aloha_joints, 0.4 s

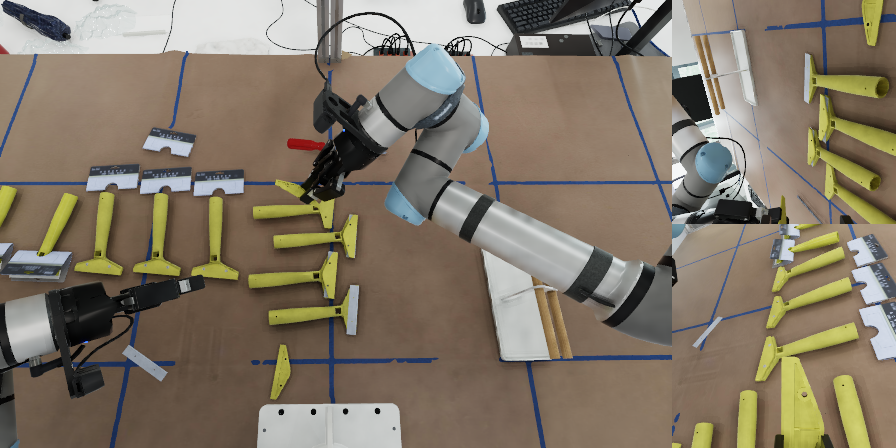R joints 42 -37 58 -26 147 9, 496 43 160, -28 65 -71, 93 1 -36, 28. L joints -18 -84 -111 -180 -85 93, 312 214 215, 36 -80 -48, 12 55 -82, 47. Camera 188 6 779, 36 -2 -93, -2 -100 2
[-0.312, -1.471, -1.943, -3.138, -1.486, 1.631, 0.54, 0.739, -0.643, 1.012, -0.461, 2.565, 0.164, 0.32]

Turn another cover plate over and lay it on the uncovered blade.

[-0.372, -1.799, -1.678, -3.562, -1.413, 2.113, 0.55, 0.671, -0.600, 0.776, 0.543, 2.484, 1.056, 0.01]
